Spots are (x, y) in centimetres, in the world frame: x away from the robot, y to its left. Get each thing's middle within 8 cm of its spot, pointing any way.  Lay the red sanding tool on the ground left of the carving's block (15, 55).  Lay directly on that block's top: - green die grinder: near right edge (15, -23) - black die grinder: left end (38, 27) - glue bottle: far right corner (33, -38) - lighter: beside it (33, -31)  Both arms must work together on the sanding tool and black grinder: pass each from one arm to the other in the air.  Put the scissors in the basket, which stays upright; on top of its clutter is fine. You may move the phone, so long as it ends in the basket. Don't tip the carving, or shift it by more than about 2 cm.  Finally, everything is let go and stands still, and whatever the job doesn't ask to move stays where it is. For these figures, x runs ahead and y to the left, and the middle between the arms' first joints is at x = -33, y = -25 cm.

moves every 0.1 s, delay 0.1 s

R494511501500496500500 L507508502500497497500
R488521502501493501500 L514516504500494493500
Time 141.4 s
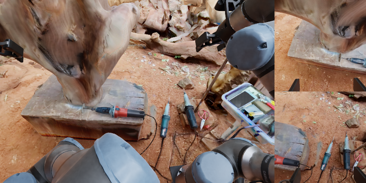C548 R576582382492586550599501514087 L398589358495589545599497515088

R476541505502486502500 L527530507499488487500
R466558506502481503500 L537541510499484482500
R456573508503475503500 L545550512499480478500
R450584508503472503500 L550555513499478476500
R447591509504470504500 L553558514498477475500
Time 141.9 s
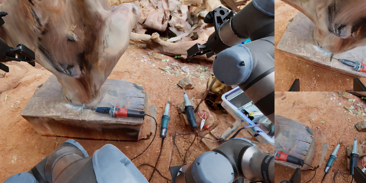C548 R566600384480584549594503534087 L409601361505590544592479532088

R445595509504468504500 L555560514498477474500
R444596509504468504500 L556560514498476474500
R444597508504467504500 L556561514498476474500
R445597508504468504500 L556561514498476474500
R445597507504468504500 L556561514498476473500
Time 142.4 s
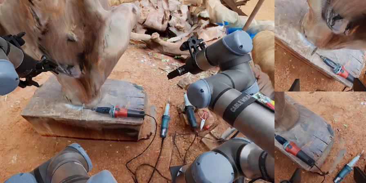C548 R549628388460581543577504563087 L425619365518587545573458553088

R445597507504468504500 L556561514498476473500
R445597506504467504500 L556561514498476473500
R445597506504467504500 L553557513498478475500
R445597506504467504500 L549554512499479477500
R446598506504467504500 L541545509499482480500
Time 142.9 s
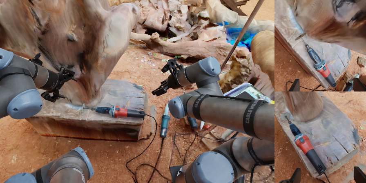C548 R533654390446578531554504584087 L439635369528582549547444568088

R445598506504468504500 L535537508499485484500
R447596506504468504500 L524525505499490489500
R447592507504469504500 L516515503500494493500
R453583506503472504500 L509508501500497496500
R458575506503475503500 L505504501
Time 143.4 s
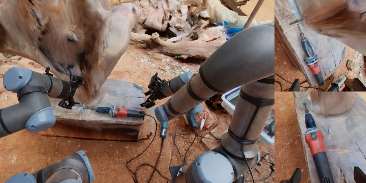C548 R516685393435575513521502598087 L447644371533579552531439573088

R465562504502480503500 L502502500
R471552504502483502500
R480536502501488502500
R487523501501493501500
R492512501501496501500
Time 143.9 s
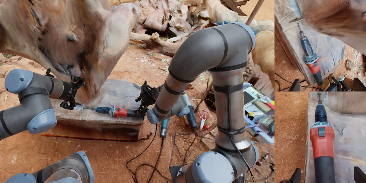C548 R509699394432573504506500600087 L448645371533578553530438573088

R496506500
R498503500
hold
hold
hold
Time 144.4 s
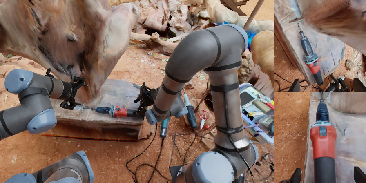C548 R508700394432573503504500600087 L448645371533578553530438573088

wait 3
R495503500500500500490
R491507500500499500490
R482516500500499500490
R475523500
R471529500
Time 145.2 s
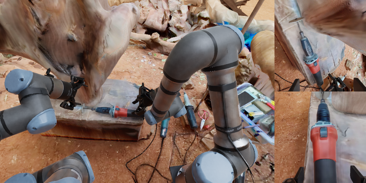C548 R505703394432573503503500600077 L448645371533578553530438573088

R469532500
R469533500
R470533501
R474528501
R479523501
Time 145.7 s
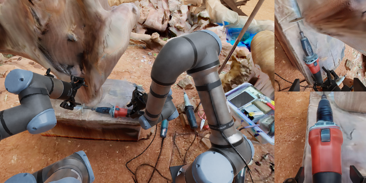C548 R496712394432573502503500600077 L448645371533578553530438573088

R486516500499500500492
R492509500499500500492
R496505500500500500479
R498502500500500500479
R499501500500500500460
